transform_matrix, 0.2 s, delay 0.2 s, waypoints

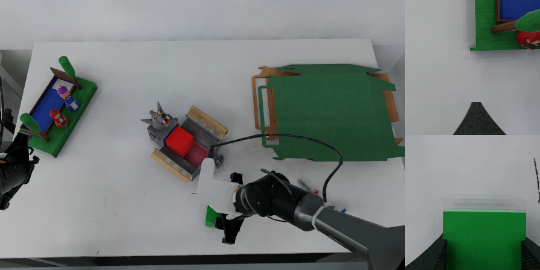R 184 -31 46, 5 36 -93, 99 -15 -1, 46. L 253 361 160, 46 10 -88, 85 -33 41, 0. Camera 4 -3 850, 42 1 -91, 0 -100 -1
right matrix: 0.143 0.989 0.045 0.184 0.920 -0.150 0.361 -0.031 0.364 -0.010 -0.931 0.046; gripper: 0.046
left matrix: 0.249 0.854 0.457 0.253 0.940 -0.326 0.097 0.361 0.232 0.406 -0.884 0.160; gripper: 0.000

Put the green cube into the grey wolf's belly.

right matrix: 0.253 0.961 0.110 0.224 0.886 -0.276 0.372 -0.021 0.388 0.003 -0.922 0.126; gripper: 0.002
left matrix: 0.262 0.847 0.462 0.253 0.936 -0.340 0.092 0.361 0.235 0.408 -0.882 0.160
